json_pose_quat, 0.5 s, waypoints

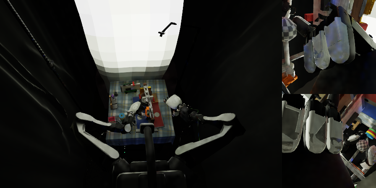R 404 -204 84, 2 43 -90, -85 -46 -24, 93, tips 37 135 71, 40 13 87, 26 79 3, 39 82 -12, 57 74 -22. L 362 -45 116, 3 -98 -18, 100 3 -1, 29, tips 23 -100 80, 24 -49 85, 19 -76 14, 35 -76 4, 52 -75 -7. Camera -126 46 1162, 52 -3 -85, -4 -100 1
{"right": {"position": [0.404, -0.204, 0.084], "rotation": [0.200, -0.849, 0.479, 0.099], "gripper": 0.093, "thumb": [0.037, 0.135, 0.071], "index": [0.040, 0.013, 0.087], "middle": [0.026, 0.079, 0.003], "ring": [0.039, 0.082, -0.012], "little": [0.057, 0.074, -0.022]}, "left": {"position": [0.362, -0.045, 0.116], "rotation": [0.458, 0.534, 0.552, -0.447], "gripper": 0.029, "thumb": [0.023, -0.100, 0.080], "index": [0.024, -0.049, 0.085], "middle": [0.019, -0.076, 0.014], "ring": [0.035, -0.076, 0.004], "little": [0.052, -0.075, -0.007]}}

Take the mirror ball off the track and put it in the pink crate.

{"left": {"position": [0.380, -0.044, 0.117], "rotation": [0.484, 0.506, 0.575, -0.423], "gripper": 0.010}}
